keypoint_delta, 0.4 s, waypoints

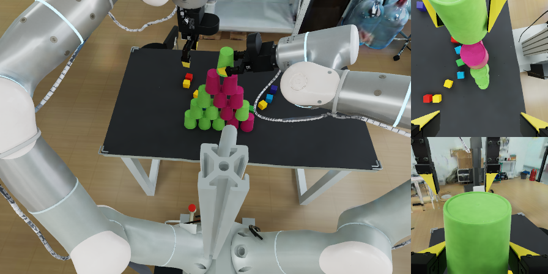R 61 587 626, -87 40 28, 31 1 95, 54. L -53 553 635, -1 100 -2, -23 -2 -97, 84. Camera 962, 0 86 51, 100 0 0

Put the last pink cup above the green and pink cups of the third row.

R494510502502500506497500492 L500500500499500496501500504
